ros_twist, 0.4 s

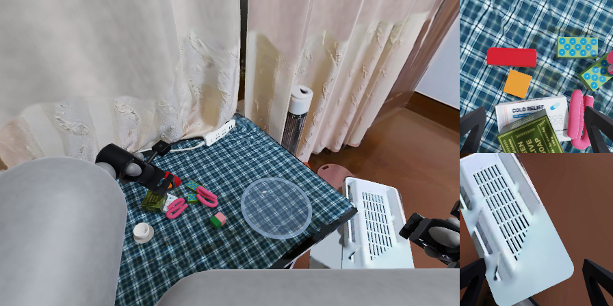R 315 -445 107, 43 -45 -79, -72 -69 0, 89. L 524 289 91, 39 -24 -89, -53 -85 0, 89. Base. Camera 65 60 681, 71 1 -71, 0 -100 -1

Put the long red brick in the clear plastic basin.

right_twist: {linear: {x: 0.000, y: 0.000, z: 0.000}, angular: {x: 0.00, y: 0.00, z: 0.00}}
right_gripper: {position: 0.089}
left_twist: {linear: {x: 0.000, y: 0.000, z: 0.000}, angular: {x: 0.00, y: 0.00, z: 0.00}}
left_gripper: {position: 0.089}
cmd_vel: {linear: {x: 0.050, y: -0.006}, angular: {z: 0.000}}
